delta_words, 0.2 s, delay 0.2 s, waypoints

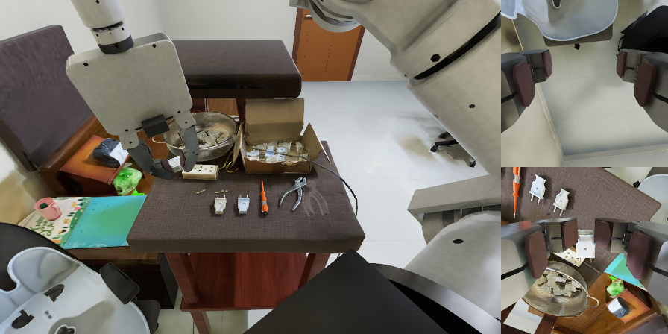R -169 370 426, 8 98 15, -90 14 -40, 23. L -616 539 56, 4 100 -4, 99 -5 -10, 102. Base. Head -35 40. Camera 514, 0 65 76, 100 0 0

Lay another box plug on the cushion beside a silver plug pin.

R left 26 down 29 near 5 tipaway 2 cw 24 tipleft 9 close 1 L right 0 cw 1 B500500500 E501500
